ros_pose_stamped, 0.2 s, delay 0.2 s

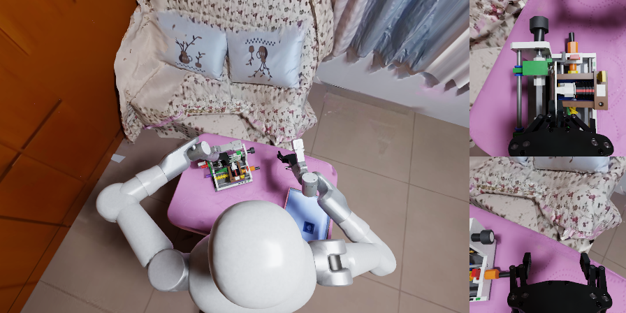R 467 -236 227, 81 10 -57, 13 -99 1, 69. L 473 48 185, 19 -47 -86, -97 -20 -10, 2. Camera 46 33 1262, 37 -1 -93, -7 -100 -2
right_pose: {position: {x: 0.4666, y: -0.2362, z: 0.2273}, orientation: {x: -0.884, y: -0.061, z: -0.462, w: 0.024}}
right_gripper: {position: 0.0687}
left_pose: {position: {x: 0.4732, y: 0.0475, z: 0.1855}, orientation: {x: 0.740, y: -0.619, z: 0.231, w: 0.124}}
left_gripper: {position: 0.0018}

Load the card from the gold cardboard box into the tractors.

right_pose: {position: {x: 0.4666, y: -0.2363, z: 0.2273}, orientation: {x: -0.885, y: -0.061, z: -0.462, w: 0.024}}
right_gripper: {position: 0.0692}
left_pose: {position: {x: 0.4813, y: 0.0490, z: 0.1872}, orientation: {x: 0.747, y: -0.614, z: 0.209, w: 0.148}}
left_gripper: {position: 0.0000}
